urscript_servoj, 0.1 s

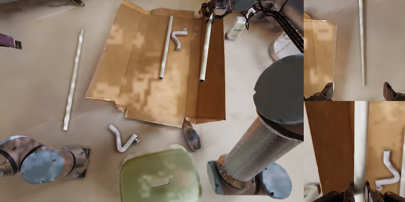R joints 93 -63 73 -113 -93 15, 732 -265 246, 24 -5 -97, 20 98 0, 21. L joints 72 -127 112 -103 -80 -15, 371 488 431, 50 2 -86, -1 100 1, 88. Camera 76 1 756, 35 4 -94, 5 -100 -2
servoj([1.6260, -1.0995, 1.2710, -1.9740, -1.6269, 0.2557]) # right
rq_move(194) # right
servoj([1.2637, -2.2248, 1.9547, -1.7940, -1.4024, -0.2613]) # left
rq_move(0) # left

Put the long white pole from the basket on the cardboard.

servoj([1.8000, -1.0018, 1.1661, -1.9565, -1.6594, 0.3970]) # right
rq_move(255) # right
